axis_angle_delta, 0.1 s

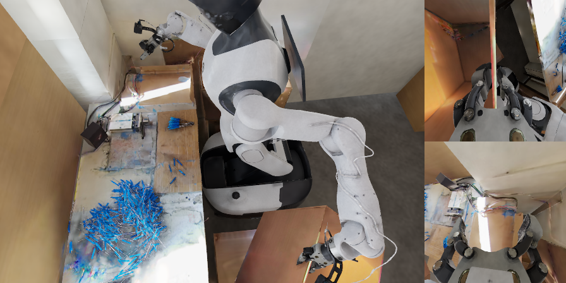R 437 -421 589, 81 23 -53, 9 -95 -29, 120. L -161 626 539, 56 17 -81, 75 -51 41, 8. Camera 160 665 1556, -4 -48 -88, -100 9 0

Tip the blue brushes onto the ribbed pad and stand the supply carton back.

right position: 0.0 0.0 0.0; rotation: -0.86 -0.04 0.52 0.1
left position: 0.3 -0.5 -0.5; rotation: 0.40 0.61 -0.68 4.4; gripper: 0.0
